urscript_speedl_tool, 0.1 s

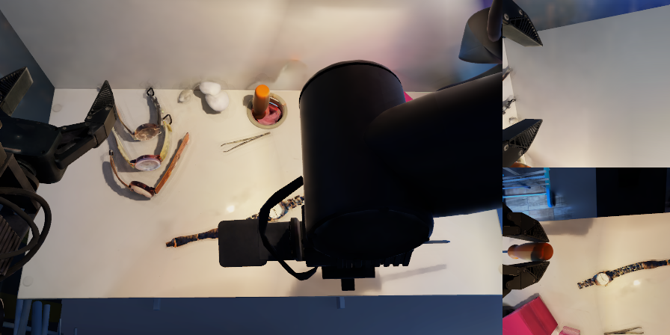R 147 593 119, 22 96 17, -4 -16 99, 31. L -222 509 330, 16 27 95, 99 1 -17, 103. Camera 703, 3 93 36, 100 -4 0

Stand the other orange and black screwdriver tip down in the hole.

speedl(in_tool([0.006, 0.080, -0.077, -0.19, 0.43, 0.56]), a=5) # right
rq_move(255) # right
speedl(in_tool([0.000, 0.000, 0.000, 0.00, 0.00, 0.00]), a=5) # left
rq_move(0) # left
